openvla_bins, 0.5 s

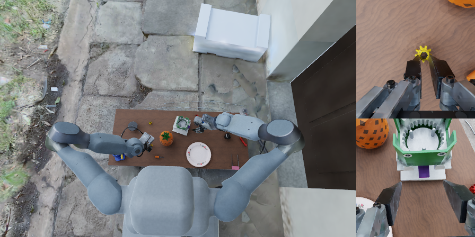R 104 53 1299, -50 12 86, 30 -90 30, 53. L -193 190 1346, 16 12 98, 79 58 -20, 12. Camera 1529, 0 -31 -95

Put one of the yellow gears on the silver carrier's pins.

141 117 80 130 114 115 138 133 80 78 128 129 129 0
